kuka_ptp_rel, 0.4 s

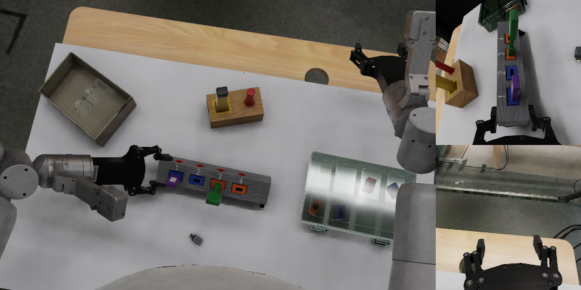R joints 7 9 -4 -88 5 38 7, 572 -207 114, 82 14 -56, 18 -98 1, 71. L joints 15 30 5 -85 18 -42 -55, 294 153 42, 27 -83 -50, -86 2 -50, 44. Camera 134 17 944, 24 4 -97, 18 -98 0

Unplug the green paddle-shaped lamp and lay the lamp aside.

R: PTP_REL {A1 -2.45, A2 0.30, A3 -2.36, A4 -8.62, A5 -0.81, A6 11.26, A7 -0.15}
L: PTP_REL {A1 4.26, A2 -0.93, A3 -1.71, A4 -5.13, A5 1.11, A6 3.98, A7 2.00}
L: GRIP(0.0)
